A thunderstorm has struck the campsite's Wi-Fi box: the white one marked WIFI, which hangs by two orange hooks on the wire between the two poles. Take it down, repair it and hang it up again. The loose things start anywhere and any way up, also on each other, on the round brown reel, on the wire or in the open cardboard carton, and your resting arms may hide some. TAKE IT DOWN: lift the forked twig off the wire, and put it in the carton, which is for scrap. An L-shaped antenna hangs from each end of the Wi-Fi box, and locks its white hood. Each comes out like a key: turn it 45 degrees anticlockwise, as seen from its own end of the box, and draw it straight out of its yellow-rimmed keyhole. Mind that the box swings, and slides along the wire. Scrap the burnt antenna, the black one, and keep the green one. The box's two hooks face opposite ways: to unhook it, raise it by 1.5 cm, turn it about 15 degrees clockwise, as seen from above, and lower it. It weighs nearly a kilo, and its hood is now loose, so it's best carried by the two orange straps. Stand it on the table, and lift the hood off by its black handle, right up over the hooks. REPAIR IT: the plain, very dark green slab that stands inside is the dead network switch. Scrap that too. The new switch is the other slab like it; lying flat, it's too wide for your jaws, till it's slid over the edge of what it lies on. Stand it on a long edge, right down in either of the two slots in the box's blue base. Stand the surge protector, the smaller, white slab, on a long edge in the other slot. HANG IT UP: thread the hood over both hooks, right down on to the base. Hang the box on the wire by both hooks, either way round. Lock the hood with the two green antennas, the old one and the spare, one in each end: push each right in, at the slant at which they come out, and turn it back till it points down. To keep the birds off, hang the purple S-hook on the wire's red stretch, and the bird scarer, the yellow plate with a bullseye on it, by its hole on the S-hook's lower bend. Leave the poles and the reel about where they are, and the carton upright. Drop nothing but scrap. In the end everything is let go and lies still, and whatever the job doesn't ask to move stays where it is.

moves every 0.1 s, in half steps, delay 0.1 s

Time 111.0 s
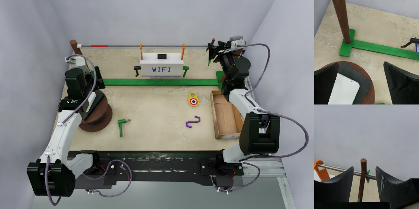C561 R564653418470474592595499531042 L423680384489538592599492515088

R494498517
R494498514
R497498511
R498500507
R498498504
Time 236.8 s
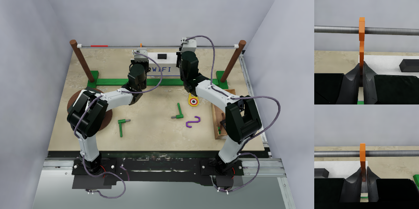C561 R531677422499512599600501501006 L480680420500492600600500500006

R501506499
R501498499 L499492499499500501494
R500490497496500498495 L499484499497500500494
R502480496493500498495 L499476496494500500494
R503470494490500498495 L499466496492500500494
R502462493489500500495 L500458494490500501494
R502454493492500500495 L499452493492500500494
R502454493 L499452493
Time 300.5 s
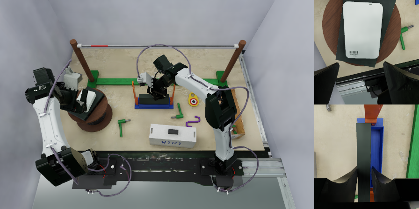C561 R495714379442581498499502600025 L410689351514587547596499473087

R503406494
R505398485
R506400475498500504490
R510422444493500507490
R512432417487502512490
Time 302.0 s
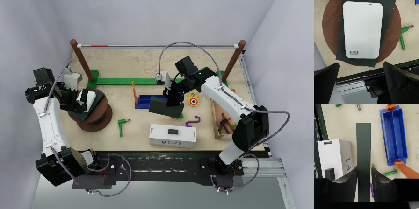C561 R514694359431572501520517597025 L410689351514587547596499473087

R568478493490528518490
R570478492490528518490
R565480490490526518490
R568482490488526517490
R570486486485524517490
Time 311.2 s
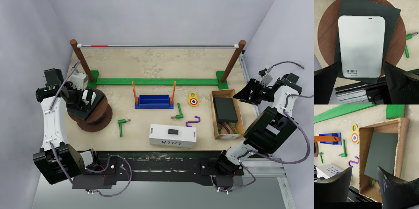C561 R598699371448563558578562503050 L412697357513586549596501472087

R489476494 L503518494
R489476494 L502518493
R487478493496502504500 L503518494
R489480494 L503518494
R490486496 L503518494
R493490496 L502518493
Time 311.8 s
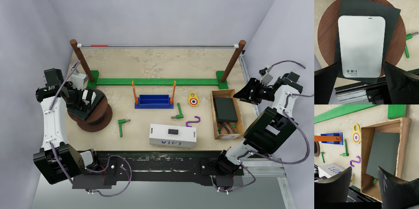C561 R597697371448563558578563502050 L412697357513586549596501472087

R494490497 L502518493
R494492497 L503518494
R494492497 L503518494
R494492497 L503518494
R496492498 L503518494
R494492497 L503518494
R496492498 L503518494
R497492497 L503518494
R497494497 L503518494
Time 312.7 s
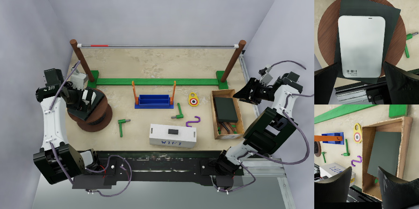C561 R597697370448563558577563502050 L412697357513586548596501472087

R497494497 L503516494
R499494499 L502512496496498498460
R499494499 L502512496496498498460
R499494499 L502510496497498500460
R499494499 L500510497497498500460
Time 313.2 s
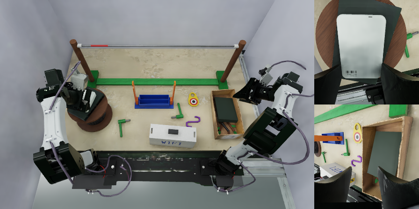C561 R597697370448563558577563502050 L412698357513587548596501472069

R499494499 L500510497497498500460
R499494499 L502510496497498500460
R499496499 L502510496
L502510496
L502510496
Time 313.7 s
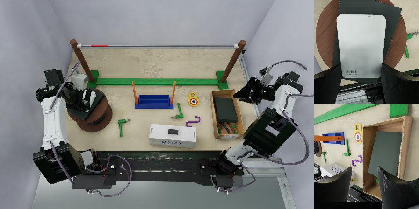C561 R597696370448563558577563501050 L412698357513587548596501472069

L502510496
L502510496
L500510494
L500510494
L500510494
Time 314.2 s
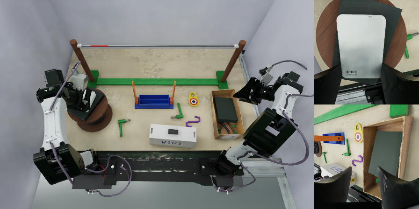C561 R597696370448563558577563501050 L412698357513587549596501473069

L500510494
R496498498503498497500 L500502494
R492498497506494494500 L500492494
R478492491513486488500 L502468496
R468490486520480481500 L502444496
R458492479525472474500 L520426495494506497490
R454496475529468470500 L535416497497510494490
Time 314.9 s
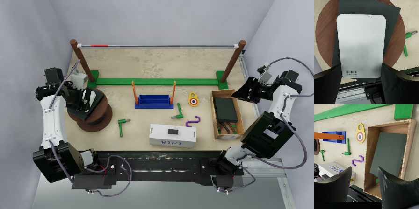C561 R592692369448562559581558511050 L412694357513588546596500473069

R461502479529468470500 L564436492495516489490
R468506484526470472500 L582458485489520486490
R475510488523474475500 L590474484488522484490
R478512491522476476500 L594478485488522481490
R479514490522476476500 L595476490491522479490
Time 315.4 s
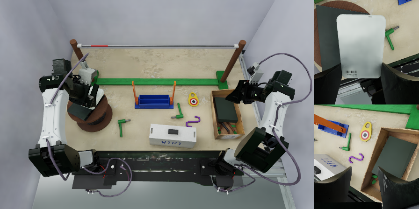C561 R583688365446560559584542534050 L426689355523590537591493460069

R479510490522476476500 L601474493492522477490
R487512495516482479500 L578474495495516480490
R486512494515482481500 L581472495495516480490
R485514495516482479500 L584472495495518477490
R480514491518480478500 L598472495494522476490
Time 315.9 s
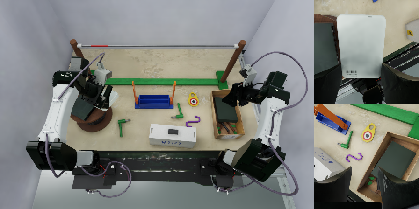C561 R578686362445559560583528548050 L441689354534590527585484450069

R486514494516484482500 L582472496496518479490
R487512495516484482500 L582472496493518479490
R487514498517482481500 L586470498495518477490
R480514497518480478500 L600468498494522476490
R487514498515484481500 L584470498495518477490
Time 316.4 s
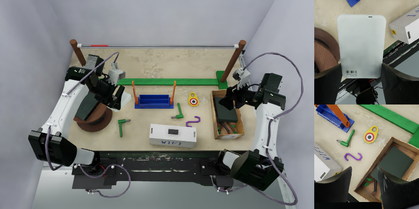C561 R573685360444558559579515560050 L456689352543589515576473440069

R487512498516484482500 L585468499496518476490
R489512500517484481500 L588468502495518474490
R482514498518480478500 L603466501494522473490
R487512501515484481500 L589468501495520474490
R487510501515486481500 L588468499495520474490
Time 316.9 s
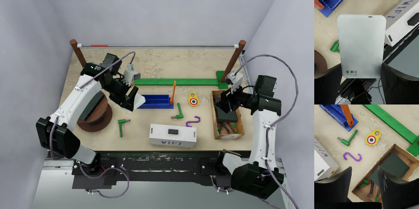C561 R568682357442557559572500570050 L471690351551586503565464433069

R489514503516486479500 L588466499495520472490
R483514500519482479500 L603462501494524470490
R491514503516486482500 L589464498496520473490
R491510505516486482500 L591464497494522473490
R489512505516486479500 L589464495494522473490
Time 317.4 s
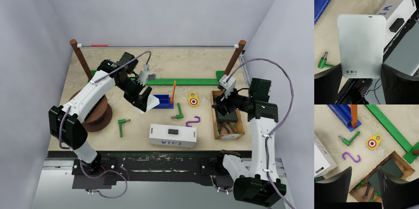C561 R564681355442556559564487576050 L485690351557582492554455429069

R480510502519482476500 L603460495491526470490
R489512505516486482500 L586466492492522474490
R490510507519486479500 L587466489489522474490
R486510508520486478500 L588462491489522471490
R481512507519484476500 L589458492489522471490
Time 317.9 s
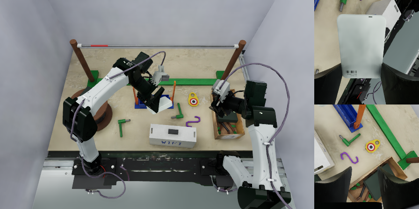C561 R558679352440555557552473581050 L500690351561576481541448425069

R474504502525480474500 L580462485489522474490
R474500505529478470500 L564464483489518477490
R467500503532474467500 L540460487492512480490
R467500503533474465500 L524460488493508481490
R469500508536476466500 L513462490495506486490
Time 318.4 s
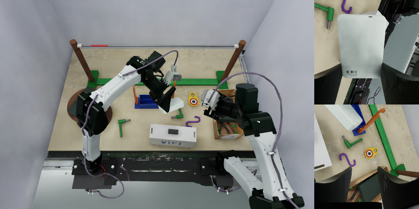C561 R549676347436555554530454583050 L510690350564572473532443424069

R469500511538478464500 L510464490495506486490
R467498512538478464500 L509464492496506487490
R466494513539480466500 L509466492496504487490
R467494515539480466500 L509466492496504487490
R466488516540480467500 L509466492496504487490
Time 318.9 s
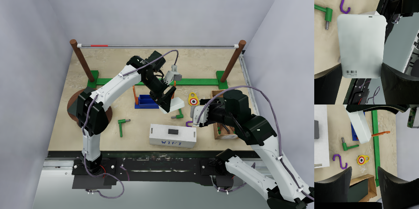C561 R541673342434556550502434575050 L510690350564571472531442425069

R464488518542482468500 L509466492496504487490
R466486522539486471500 L509466492496504487490
R471486525533490477500 L509466492496504487490
R477492533526496484500 L509466492496504487490
R479492536523500489500 L509466492496504487490
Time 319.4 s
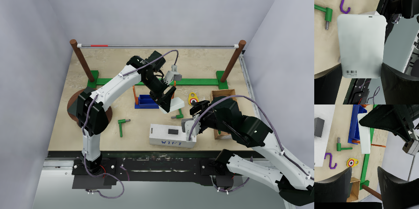C561 R534673340435558549479425562050 L510689350565571472531442425069

R475492535520500492500 L507468493497504489490
R472494532517500495500 L506476494497504491490
R477496531516500496500 L502488496
R479500531513502499500 L500496497
R479502531510502499500
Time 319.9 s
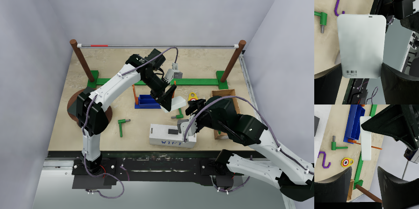C561 R532672342436558551475422557050 L512686349568567470527439425069

R481506529508504500500
R482510528507504499500
R487510524507504499500
R490510521507504499500
R490510521506504497500
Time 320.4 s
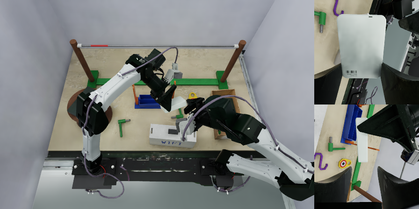C561 R531672343435556551476421556050 L512686349568567469527439426069

R490510521506504497500
R491510520506504497500
R491508520506504497500
R491508520506504497500
R491508520506504497500
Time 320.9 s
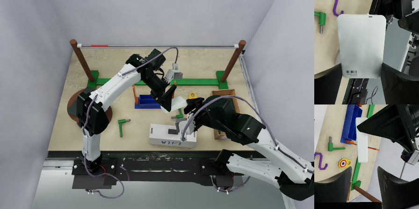C561 R531672343436557552476421556050 L512686349568567469526439425069

R490508518506502497500
R490508518506502497500
R490508518506502497500
R490508518504504499500
R490508518504504499500
R491510517
R493508515
R494508514
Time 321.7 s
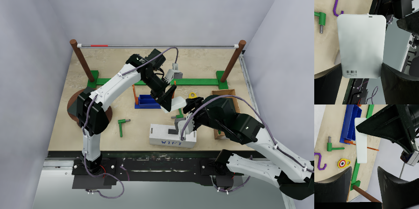C561 R530672344436556552475421556050 L512686349568567469526439425069

R494508514
R495508513
R495508513
R495508513
R495508513
R495508513
R495508513
R497504508
R500500506
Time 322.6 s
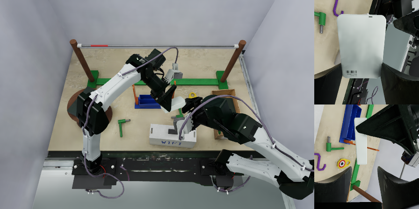C561 R529673345437557553475421556050 L512686349568567469526439425069

R500498503
hold
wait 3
R497506503
R493512504
R484522510496500501500
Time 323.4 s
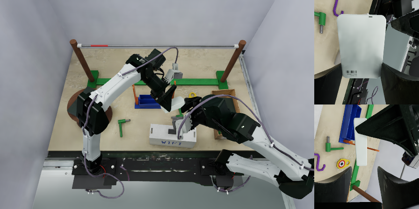C561 R529674346437557553475421556050 L512686349568567469526439425069

R476524512
R474522514
R476518512
R480514511497500506500
R483506508498500507500
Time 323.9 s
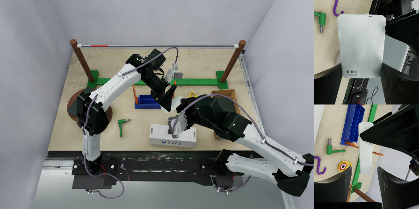C561 R526680348439559552474422557050 L512686349568567469526439425069

R483504508498500507500
R484506507497500506500
R486508508
R486508508
R490506504
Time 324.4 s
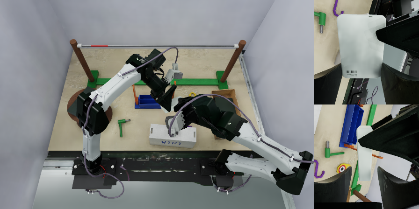C561 R523681350438558553475421556050 L512686349568567469526439425069

R492502500
R494500497
R494500497
R496500498
hold
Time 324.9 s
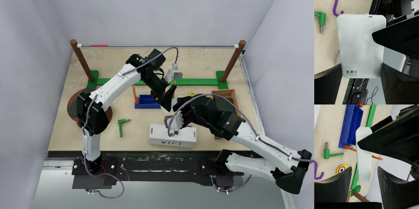C561 R523681350438557553475421556050 L512686349568567469526439425069

hold
R497502497
R497500497
R496502496
R497502497
R497500497
R497500497
R497502497
R497502497
R497502497
R497502497
R497502497
R497502497
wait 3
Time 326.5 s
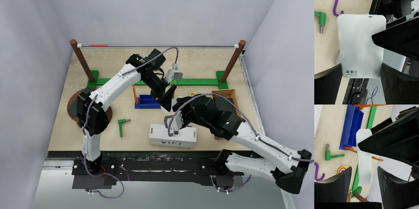C561 R522681350437557552476422557050 L512686349568567469526439425069

R501500501500500500460
R501500501500500500460
R501500501500500500462
R501500499500500500477
R501500499500500500477
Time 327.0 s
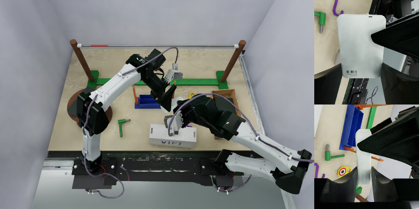C561 R522681350436557552476422557024 L512686349567567469526439425069

R501500499500500500477
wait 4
L500500500501500499520
L500500500501500499520
L500500500500500500519
hold
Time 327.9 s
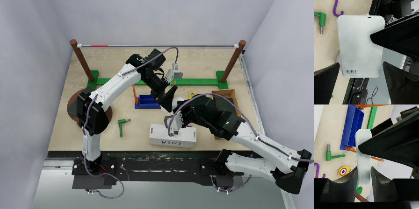C561 R522682350437558551476422558024 L512686349568567469526439425087

R501494501
R501494501
R501494501
R501494501 L493496501
R500494500 L489490503
R500494500 L476478509
R499494501 L461472515
R499496501 L453478523506500500500
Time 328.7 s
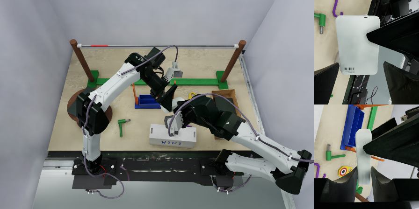C561 R522682350436558551476422558024 L511682350569566470525440424087

R499496501 L450488523508502500500
R499496501 L460514522518504499500
R499496501 L468528522531506495500
R499496501 L474542525543504493500
R499496501 L475546532557502490500
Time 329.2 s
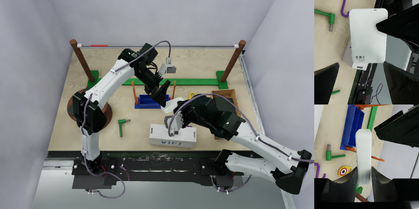C561 R522682350436558551476422558024 L505685353569567473523444421087

R499496501 L476542545565500487500
R499496501 L477542555571498488500
R499496501 L477544557572496486500
R499496501 L477548557572496489500
R499496501 L473546553572494489500
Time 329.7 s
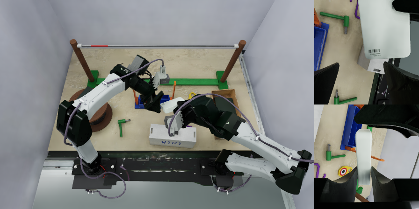C561 R522682350436558551476422558024 L500695355574567492519468407087

R499496501 L470538553574492488500
R499496501 L466536549574490488500
R499496501 L464532546574488488500
R494488503497502500490 L461528543574486488500
R489480503493504501490 L457526539574486488500
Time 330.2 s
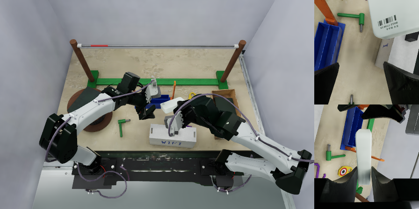C561 R522682350437558551476422558024 L494706355579560513518498402087

R474462508482510501490 L451522533574484488500
R464450512472514502490 L450518529574482488500
R456468526463520502490 L448512524570482489500
R457496539456524500490 L449508521568480490500
R468540547456524495490 L458496526555482491500
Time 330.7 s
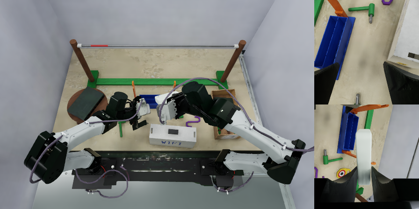C561 R513673355439563549482429568024 L485715353581548534523527407087

R476562550458522493490 L468490528545482493500
R482568550463520496490 L477482531536484494500
R480562549468518498490 L480486528527486496500
R475554555470518501490 L480492522518486499500
R470550556470518501490 L481494521514488500500
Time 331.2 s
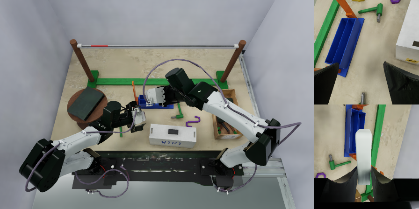C561 R509685368449576542489446584024 L483714354582538542526541413087

R472554557470518501490 L481498518511488500500
R475558555470518501490 L481500515510488502500
R479556550472516499490 L483502514510488502500
R483558541476512501490 L481502512508488503500
R488552531479510501490 L481504512507488502500
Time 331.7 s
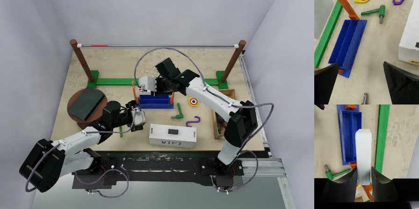C561 R503697381455582536498459591024 L483714355582537544527542413087

R492544518484508501490 L483504511507490502500
R493536513489504503490 L483504511507490502500
R493530507493502504490 L483504511507490502500
R494526506497502506490 L483506511507490502500
R497520503497502506490 L483504511507490502500
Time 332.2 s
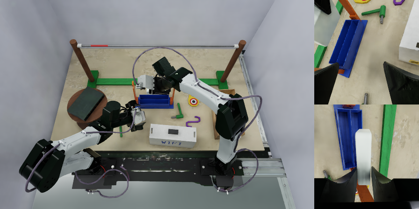C561 R502703384456584533500464593024 L483714355582537544527542413087

R500528497494502503490 L483504511507490502500
R504534493493500501490 L483506511507490502500
R503538492493500501490 L483506511507490502500
R504544490492500500490 L483506511507490502500
R503540492492500500490 L483506511507490502500
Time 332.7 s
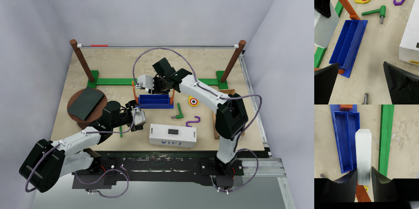C561 R502706385455583533501463593024 L483713355582537544527542414087

R503536494493500501490 L481506509507490502500
R504532493493500501490 L484504510506490503500
R506528492493500498490 L486498511507490502500
R506524492493500498490 L488498511507490502500
R504522490493500498490 L487500510506492500500
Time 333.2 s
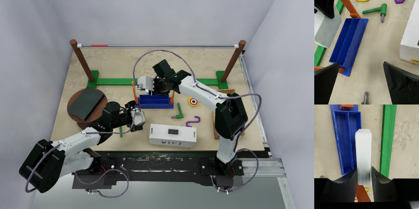C561 R501708385455583533501463593024 L482714355581537545528543414087

R504522490493500498490 L488500508504492502500
R504522490494500500490 L490502507504494502500
R504522490493500498490 L490502507504494502500
R504522490493500498490 L490502507504494502500
R506522489493500498490 L490502507504494502500
R504522490493500498490 L490502507504494502500
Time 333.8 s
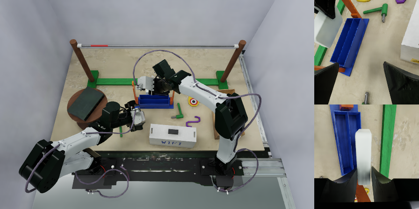C561 R501708385455583534501463593024 L482714355581537546528543415087

R506520489493500498490 L490502507504494502500
R506522489493500498490 L493500507503494500500
R506522489493500498490 L494498506
R504522490493500498490 L497498503
R506520489493500498490
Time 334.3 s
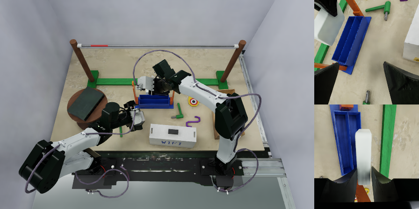C561 R501708385455583534501463593024 L481714356580537548530545416087

R506520489493500498490
R504522490493500498490
R506522489493500498490
R504520490493500498490
R506520489493500498490
R506522489493500498490
R506522489493500498490
R504522490493500498490
R504520490493500498490
R506522489493500498490
R506520489493500498490
R506522489493500498490
R506522489493500498490
R506522489493500498490
R504520490493500498490
R506522489493500498490
R504520490493500498490
R504518490493500498490
R503516492494500500490
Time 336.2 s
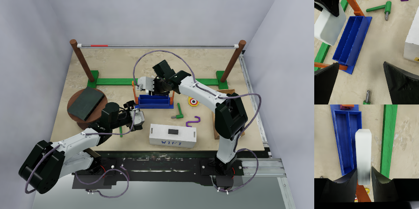C561 R502708385455583533501463593024 L481714356579536549531545416087

R503516492494500500490
R503516492494500500490
R504516490494500500490
R503516492494500500490
R504514493
R503508494
R502508496
